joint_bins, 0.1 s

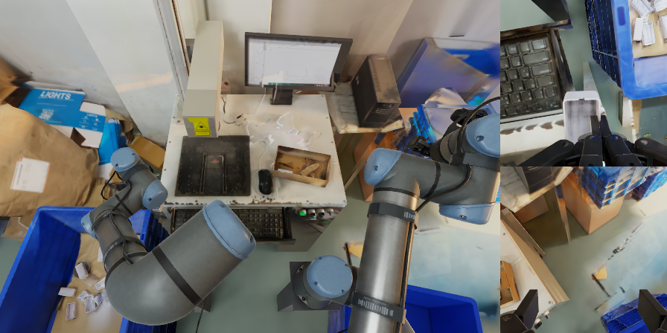R joints -109 -54 -113 -75 82 16, 269 -519 416, 39 -28 -88, -60 -80 -1, 88. L joints -47 -72 -145 -54 90 231, 297 346 72, 0 0 -100, 15 99 0, 2. Camera -129 -2 1048, 51 -2 -86, -1 -100 2

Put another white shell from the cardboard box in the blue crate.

128 128 128 128 128 128 255 143 128 126 129 128 125 0
